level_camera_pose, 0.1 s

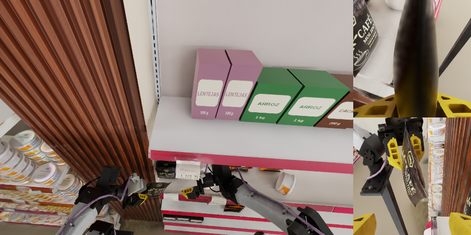R 43 663 250, -97 23 -8, -5 11 99, 62. L -124 709 225, 78 59 18, 28 -7 -96, 25. Camera 852, 2 71 71, 100 -3 0
R511666313403523492495511599062 L469677306578559518528493404025

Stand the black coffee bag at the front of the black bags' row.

R507664312403519486488508599062 L472677305582556512520491402018
